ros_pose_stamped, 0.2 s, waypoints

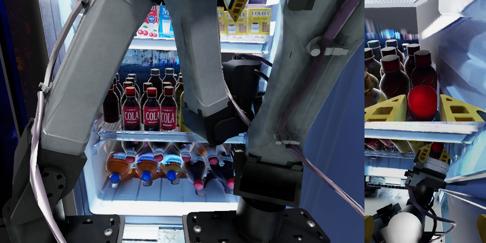R 187 -188 303, 47 3 -88, 2 -100 -2, 93. L 311 -210 135, 95 -32 3, -32 -95 -2, 27. Camera -247 -2 280, 92 -11 -38, -10 -99 5
right_pose: {position: {x: 0.1875, y: -0.1879, z: 0.3034}, orientation: {x: -0.970, y: -0.005, z: -0.244, w: 0.012}}
right_gripper: {position: 0.0930}
left_pose: {position: {x: 0.3113, y: -0.2100, z: 0.1348}, orientation: {x: 0.684, y: -0.120, z: 0.711, w: 0.107}}
left_gripper: {position: 0.0267}

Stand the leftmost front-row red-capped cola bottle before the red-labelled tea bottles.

right_pose: {position: {x: 0.1874, y: -0.1879, z: 0.3035}, orientation: {x: -0.970, y: -0.005, z: -0.244, w: 0.012}}
left_pose: {position: {x: 0.3200, y: -0.2127, z: 0.1349}, orientation: {x: 0.684, y: -0.114, z: 0.713, w: 0.110}}
left_gripper: {position: 0.0098}
